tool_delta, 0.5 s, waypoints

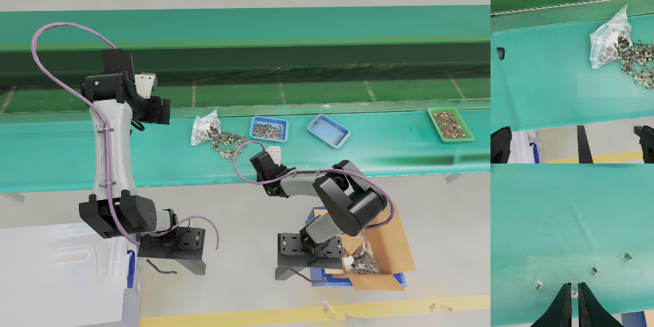R 109 861 452, 6 75 66, 100 -5 -3, 4. L -258 587 482, 1 88 48, 100 2 -5, 90. Camera 894, 2 87 48, 100 -2 0

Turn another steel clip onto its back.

R514495505502543510496 L500500500
